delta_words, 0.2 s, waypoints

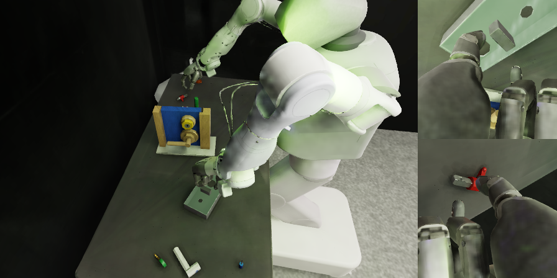R -116 774 1146, -17 93 -34, 52 -20 -83, 30, tips -51 -71 199, -48 -108 197, -29 -73 101, -9 -76 96, 11 -84 87. L -9 739 492, -15 98 -11, -89 -8 45, 57, tips -52 64 199, -51 131 198, -23 80 98, -2 81 92, 15 86 84. Camera 826, 0 72 70, 100 0 0

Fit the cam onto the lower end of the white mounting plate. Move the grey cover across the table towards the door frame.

R down 2 away 3 tipaway 1 open 2t500500500i500501500 L right 0 tipaway 0 open 2t500501500i500499500m500500500
